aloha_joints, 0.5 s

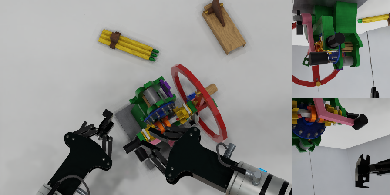R joints 17 85 -158 -120 -60 22 -79, 282 41 260, 55 80 -24, -80 58 13, 17. L joints 28 -113 108 90 51 44 -233, 325 115 203, 77 -63 -10, 63 77 6, 4. Camera 165 64 935, 27 -3 -96, -11 -99 0
[0.484, -1.976, 1.878, 1.577, 0.897, 0.769, -4.062, 0.06, 0.289, 1.491, -2.758, -2.095, -1.044, 0.384, -1.373, 0.29]

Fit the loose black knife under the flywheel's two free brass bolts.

[0.445, -1.952, 1.829, 1.570, 0.932, 0.866, -3.472, 0.00, 0.286, 1.492, -2.756, -2.094, -1.042, 0.382, -1.376, 0.29]
